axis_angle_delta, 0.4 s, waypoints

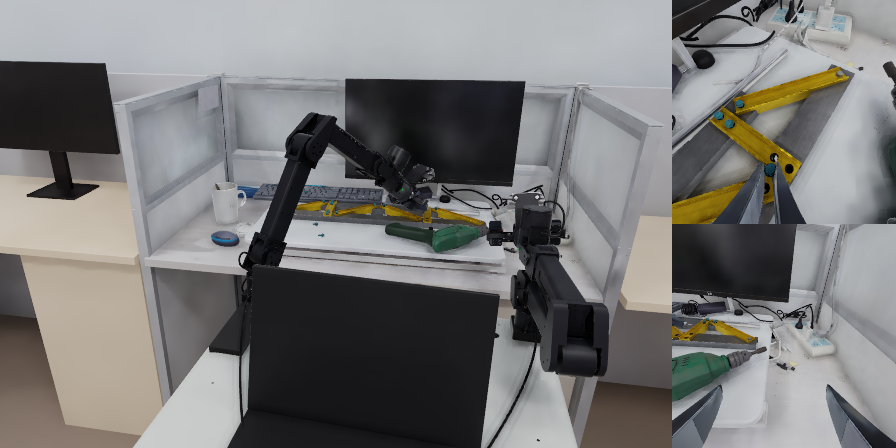R 243 -293 111, 99 2 -11, 3 -99 11, 88. L 452 -43 60, 50 -59 -63, -76 -65 0, 9. Camera -964 -97 593, 90 20 -39, 22 -98 1

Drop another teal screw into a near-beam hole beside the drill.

right position: 0.0 0.0 0.0
left position: 0.7 -0.7 -0.6; rotation: 0.66 0.75 -0.08 0.7; gripper: 0.0
